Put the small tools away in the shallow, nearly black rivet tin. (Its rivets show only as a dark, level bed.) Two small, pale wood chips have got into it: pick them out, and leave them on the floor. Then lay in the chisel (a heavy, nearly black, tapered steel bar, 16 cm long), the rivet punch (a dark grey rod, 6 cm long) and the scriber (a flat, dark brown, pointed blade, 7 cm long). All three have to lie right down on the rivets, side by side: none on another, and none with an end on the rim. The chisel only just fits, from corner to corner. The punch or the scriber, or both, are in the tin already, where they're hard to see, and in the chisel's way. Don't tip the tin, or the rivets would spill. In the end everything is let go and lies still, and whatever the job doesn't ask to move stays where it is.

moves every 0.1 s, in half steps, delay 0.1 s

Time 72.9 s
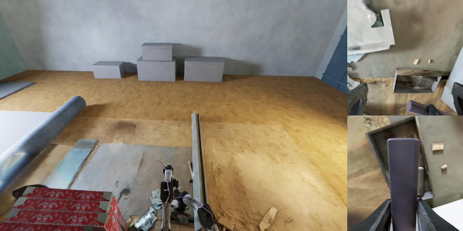C532 R516876452493600502543501590027 L497859495515599496599485503089

R494566500495488497490 L507498502503498495500
R501560497494492496490 L505494503
R502554499496496495490 L503492503
R502550499497496497490 L501492504
R500550500 L501494502
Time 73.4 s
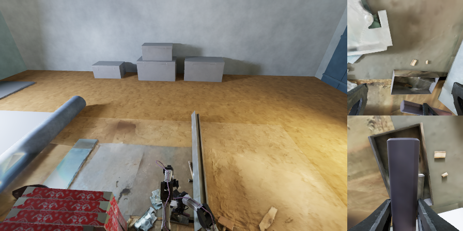C532 R514878452492600502538501592027 L498860495517598497598483504089

R502548499
R503536497
R503518497
hold
R500494500
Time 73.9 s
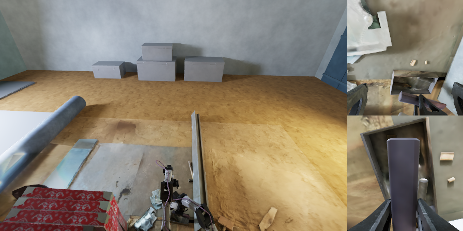C532 R514885452493600500537502593027 L498859495517598497598483504089

R501494497
R503494497
R503496497
R503504497497504497490
R503514497496508495490
R502524499494512494490
R499532503493516492490
R499540503492518490490
